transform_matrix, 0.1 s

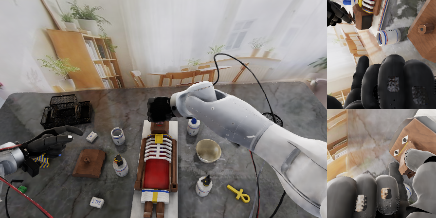R 574 -3 117, 25 -6 -97, -35 -94 -3, 14, tips -7 -140 212, 2 -152 194, -6 -114 116, 1 -118 100, 4 -112 83. L 434 272 172, 9 -99 7, 72 1 -69, 59, tips -36 130 201, -24 202 194, -14 134 98, -5 130 90, 3 129 80. Camera 98 -12 714, 66 -1 -75, -1 -100 0
right matrix: 0.904 -0.346 0.250 0.574 -0.342 -0.938 -0.063 -0.003 0.257 -0.029 -0.966 0.117; gripper: 0.014; thumb: -0.007 -0.140 0.212; index: 0.002 -0.152 0.194; middle: -0.006 -0.114 0.116; ring: 0.001 -0.118 0.100; little: 0.004 -0.112 0.083
left matrix: -0.687 0.721 0.087 0.434 -0.113 0.012 -0.994 0.272 -0.718 -0.692 0.073 0.172; gripper: 0.059; thumb: -0.036 0.130 0.201; index: -0.024 0.202 0.194; middle: -0.014 0.134 0.098; ring: -0.005 0.130 0.090; little: 0.003 0.129 0.080

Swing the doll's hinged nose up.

right matrix: 0.933 -0.347 0.095 0.581 -0.342 -0.938 -0.063 -0.004 0.111 0.026 -0.994 0.122; gripper: 0.009
left matrix: -0.687 0.722 0.086 0.434 -0.113 0.012 -0.994 0.272 -0.718 -0.692 0.073 0.172; gripper: 0.060; thumb: -0.035 0.130 0.201; index: -0.024 0.201 0.194; middle: -0.013 0.134 0.098
